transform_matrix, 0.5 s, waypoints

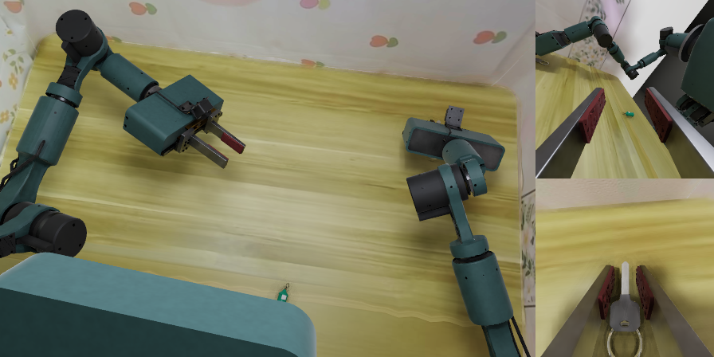R 595 -305 16, 63 -3 -77, -5 -100 0, 20. L 408 58 172, -43 -90 -3, -77 36 53, 38. Camera 163 -54 859, 30 6 -95, 20 -98 0
right matrix: 0.771 -0.049 0.634 0.595 -0.037 -0.999 -0.032 -0.305 0.635 0.001 -0.772 0.016; gripper: 0.020
left matrix: 0.463 -0.773 -0.434 0.408 -0.251 0.356 -0.900 0.058 0.850 0.525 -0.029 0.172; gripper: 0.038

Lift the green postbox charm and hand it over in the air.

right matrix: 0.787 -0.042 0.615 0.582 -0.037 -0.999 -0.021 -0.299 0.615 -0.006 -0.788 0.032; gripper: 0.025
left matrix: 0.463 -0.773 -0.433 0.408 -0.249 0.355 -0.901 0.058 0.851 0.525 -0.028 0.172
